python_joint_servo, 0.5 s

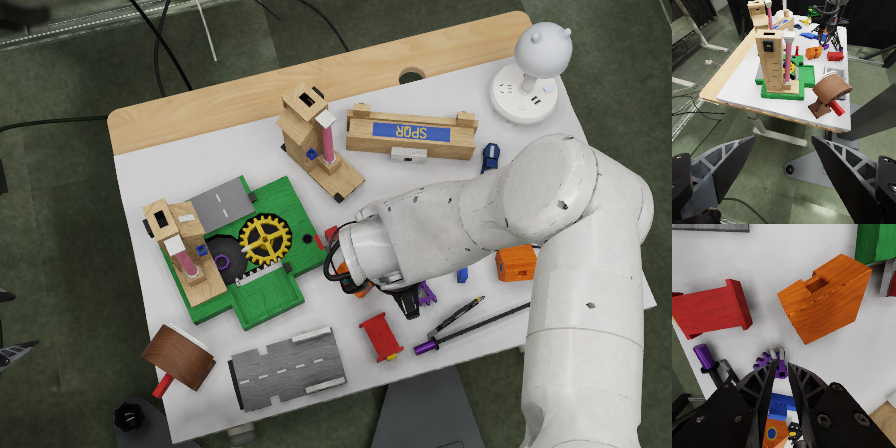R joints -4 -64 -56 -87 52 40 17, 342 -225 65, 0 -20 -98, 100 3 0, 14. L joints 73 -26 -65 -77 -16 3 -72, 390 327 222, 15 -61 -78, -97 -25 1, 69. Camera 83 -37 1230, 31 -8 -95, -26 -96 0
right.servo_j([-0.075, -1.114, -0.972, -1.522, 0.904, 0.691, 0.289])
right.gripper.move(0.014)
left.servo_j([1.282, -0.454, -1.142, -1.353, -0.284, 0.045, -1.258])
left.gripper.move(0.069)

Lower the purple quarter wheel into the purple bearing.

right.servo_j([-0.114, -1.128, -0.974, -1.477, 0.899, 0.672, 0.284])
left.gripper.move(0.070)
